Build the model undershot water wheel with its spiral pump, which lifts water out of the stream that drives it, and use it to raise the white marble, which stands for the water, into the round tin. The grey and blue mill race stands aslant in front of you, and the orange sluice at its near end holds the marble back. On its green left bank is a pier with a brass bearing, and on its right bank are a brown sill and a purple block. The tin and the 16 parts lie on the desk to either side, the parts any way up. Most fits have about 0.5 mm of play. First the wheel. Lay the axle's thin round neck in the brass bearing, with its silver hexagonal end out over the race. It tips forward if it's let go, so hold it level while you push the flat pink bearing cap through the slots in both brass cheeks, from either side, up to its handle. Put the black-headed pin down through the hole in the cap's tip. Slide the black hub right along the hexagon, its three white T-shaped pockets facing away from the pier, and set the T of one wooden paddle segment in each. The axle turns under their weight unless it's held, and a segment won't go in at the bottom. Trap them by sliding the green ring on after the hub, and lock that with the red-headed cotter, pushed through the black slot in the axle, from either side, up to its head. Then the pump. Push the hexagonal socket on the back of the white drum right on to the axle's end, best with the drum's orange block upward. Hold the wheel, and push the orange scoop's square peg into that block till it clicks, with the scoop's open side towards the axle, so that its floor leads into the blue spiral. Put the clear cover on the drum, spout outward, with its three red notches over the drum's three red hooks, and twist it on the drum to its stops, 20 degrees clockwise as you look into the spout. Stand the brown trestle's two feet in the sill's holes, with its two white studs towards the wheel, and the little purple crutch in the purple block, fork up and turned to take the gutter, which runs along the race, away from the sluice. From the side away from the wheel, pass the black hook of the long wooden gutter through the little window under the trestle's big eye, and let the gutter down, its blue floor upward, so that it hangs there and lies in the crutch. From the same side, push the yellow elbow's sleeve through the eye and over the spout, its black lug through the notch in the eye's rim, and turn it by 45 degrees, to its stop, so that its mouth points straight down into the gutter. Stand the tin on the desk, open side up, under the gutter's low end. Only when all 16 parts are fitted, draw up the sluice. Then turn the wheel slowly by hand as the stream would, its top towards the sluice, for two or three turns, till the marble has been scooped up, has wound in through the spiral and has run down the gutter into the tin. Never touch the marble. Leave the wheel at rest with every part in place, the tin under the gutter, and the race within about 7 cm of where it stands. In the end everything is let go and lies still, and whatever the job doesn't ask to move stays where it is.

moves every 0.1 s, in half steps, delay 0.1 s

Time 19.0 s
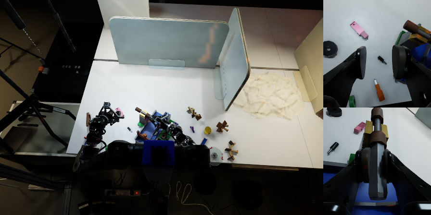C561 R487786388422522558553474581018e551755315 L437763385521571567598483488038e412737300

R500524498
R498522498498500494490
R498510500
hold
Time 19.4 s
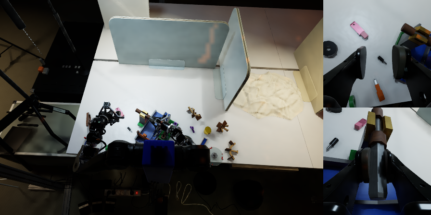C561 R487789388422524558552473581018e550755316 L437763385521571567598483488038e412737300

hold
hold
L500526510500494504514
L501554520498488506514
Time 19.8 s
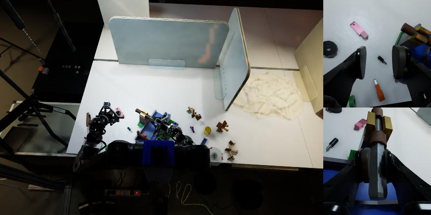C561 R487789388422524558552473581018e550755316 L436764386518571568598485489044e414739301

L509590532496480506509
L509608540496474508500
L515618544494472506500
L515620546494472506500
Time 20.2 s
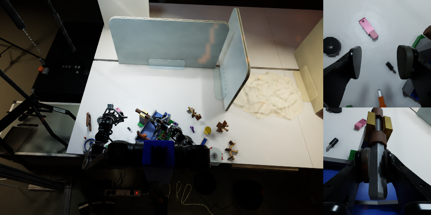C561 R487789388422524558552473581018e550755316 L435783392501574567599492507052e423746306

L515616548494472506500
L515616548494472506500
L515596542496478506500
L515576536496482504500
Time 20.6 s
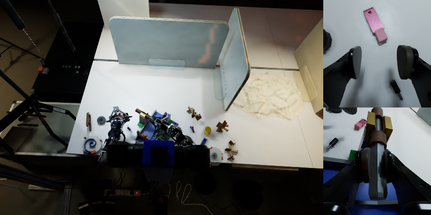C561 R487789388422524558552473581018e550755316 L435803400486576564597498524052e435752315

L511538524500492502500
L508510512
L504498506
hold
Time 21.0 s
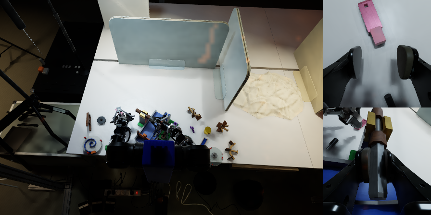C561 R487789388422524558552473581018e550755316 L436811403481577561595499530052e442753321

L498498502
hold
hold
hold
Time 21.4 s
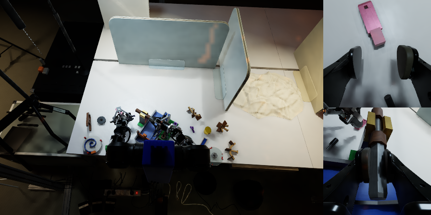C561 R487789388422524558552473581018e550755316 L436810403481576562595499530052e443753322

L496514512
L495530526
L495532528
L499524528
L499518524
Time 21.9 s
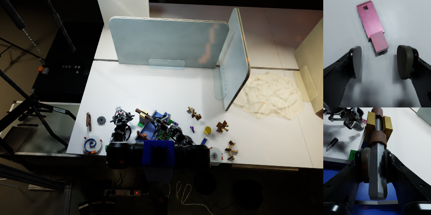C561 R487789388422524558552473581018e550755316 L435816407481576562596500529052e445751327

L499516520
L502508514498500500460
L504502508498500500460
L504498506500500500469
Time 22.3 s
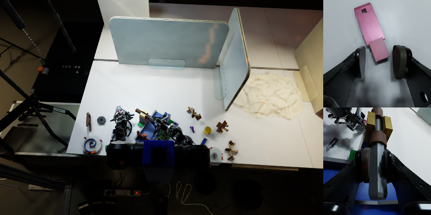C561 R487789388422524558552473581018e550755316 L434818410480576562595500530030e447749334

L504500502500500500488
L502500500500500500489
L504500500500500500489
L502502500500500500489
hold
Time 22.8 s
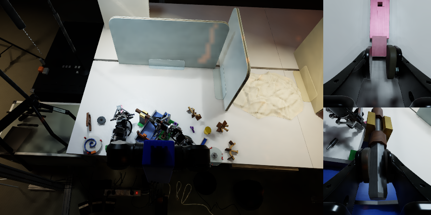C561 R487789388422524558552473581018e550755316 L434818410480576562595501530020e447749334

hold
hold
hold
L500478496
L500456494
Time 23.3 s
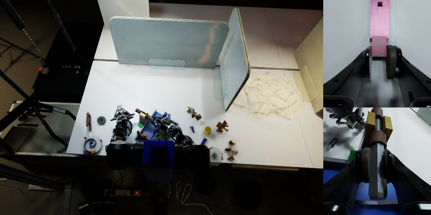C561 R487789388422524558552473581018e550755316 L435818410480576561595500530020e446749333

L503432476504506500490
L500424450502510502490
L512424426502520502490
L519430411502524502490
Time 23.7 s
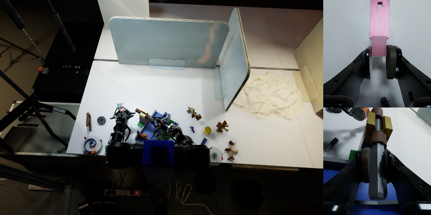C561 R487789388422524558552473581018e550755316 L439802404487576564597498522020e439752319

L531440407504538502490
L543450407504548502490
L547466414504554502490
L554478424504558502490
